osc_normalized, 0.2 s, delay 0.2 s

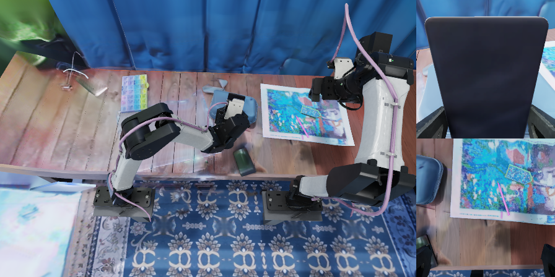R 269 -357 310, 45 -1 -89, -2 -100 0, 90. L 330 -88 127, 92 -21 -32, -23 -97 -3, 66. Camera -189 20 854, 47 -1 -88, 2 -100 2

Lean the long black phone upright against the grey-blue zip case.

[0.000, 0.000, 0.000, 0.000, 0.000, 0.000, -1.00, 0.004, -0.006, -0.046, 0.000, 0.000, 0.000, 0.46]
